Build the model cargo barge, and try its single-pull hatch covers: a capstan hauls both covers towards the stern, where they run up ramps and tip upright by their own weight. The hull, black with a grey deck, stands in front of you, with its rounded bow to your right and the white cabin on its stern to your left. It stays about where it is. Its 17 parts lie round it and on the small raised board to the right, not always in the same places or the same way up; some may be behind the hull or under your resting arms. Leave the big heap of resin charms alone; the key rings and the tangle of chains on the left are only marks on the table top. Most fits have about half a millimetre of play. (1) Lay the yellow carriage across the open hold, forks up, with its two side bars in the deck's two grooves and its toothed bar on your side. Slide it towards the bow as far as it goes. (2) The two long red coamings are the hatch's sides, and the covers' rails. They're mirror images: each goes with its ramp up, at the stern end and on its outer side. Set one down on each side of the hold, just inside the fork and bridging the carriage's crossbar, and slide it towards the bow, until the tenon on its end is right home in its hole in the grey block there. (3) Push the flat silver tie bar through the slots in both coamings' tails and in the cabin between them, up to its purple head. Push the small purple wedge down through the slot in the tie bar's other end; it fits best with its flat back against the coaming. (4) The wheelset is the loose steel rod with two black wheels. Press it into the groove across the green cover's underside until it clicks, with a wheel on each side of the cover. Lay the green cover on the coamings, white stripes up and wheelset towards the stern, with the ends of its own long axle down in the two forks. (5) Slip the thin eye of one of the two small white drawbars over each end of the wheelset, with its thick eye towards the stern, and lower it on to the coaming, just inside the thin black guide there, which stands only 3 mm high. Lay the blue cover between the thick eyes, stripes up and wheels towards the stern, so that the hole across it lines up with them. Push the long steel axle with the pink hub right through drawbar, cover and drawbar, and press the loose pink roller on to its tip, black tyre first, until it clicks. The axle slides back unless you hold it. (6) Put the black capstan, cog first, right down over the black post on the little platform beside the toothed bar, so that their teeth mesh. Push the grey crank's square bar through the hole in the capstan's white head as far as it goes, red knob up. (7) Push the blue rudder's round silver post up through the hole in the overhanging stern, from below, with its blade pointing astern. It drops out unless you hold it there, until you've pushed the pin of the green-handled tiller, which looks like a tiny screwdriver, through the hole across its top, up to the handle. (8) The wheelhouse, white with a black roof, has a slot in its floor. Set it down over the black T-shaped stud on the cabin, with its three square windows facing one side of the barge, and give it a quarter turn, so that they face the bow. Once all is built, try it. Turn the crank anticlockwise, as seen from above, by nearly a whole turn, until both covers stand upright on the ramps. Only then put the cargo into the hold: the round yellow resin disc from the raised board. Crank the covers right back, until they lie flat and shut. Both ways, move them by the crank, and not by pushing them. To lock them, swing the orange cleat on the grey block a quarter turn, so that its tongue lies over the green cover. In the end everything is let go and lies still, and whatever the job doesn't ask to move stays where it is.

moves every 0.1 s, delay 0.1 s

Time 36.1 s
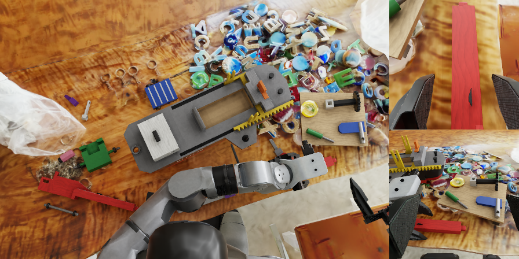C576 R590672272465524591594503535083e578681203 L570709275563575518527501404054e500671260

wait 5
L500501500500499500460
L500500500500499500460
L500500499499499500460
L500500498499500500478
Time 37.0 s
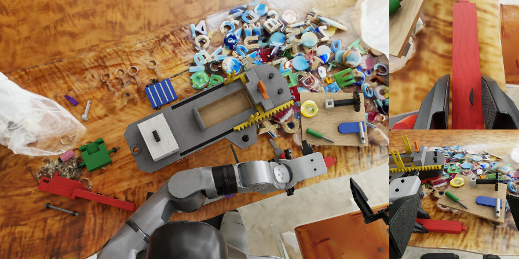C576 R590672272465524591594503535083e578681203 L570709275563575519528501404024e500671260

L501499499499500500478
L501499498499500500478
hold
hold
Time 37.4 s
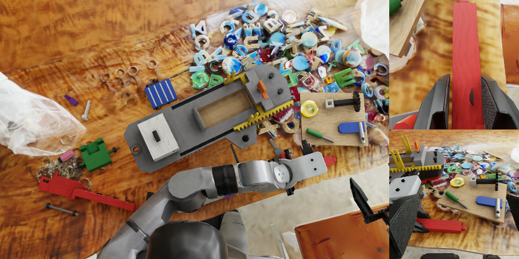C576 R590672272465524591594503535083e578681203 L570709275563576519528501404024e500671260

hold
hold
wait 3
L500496500
L500492500
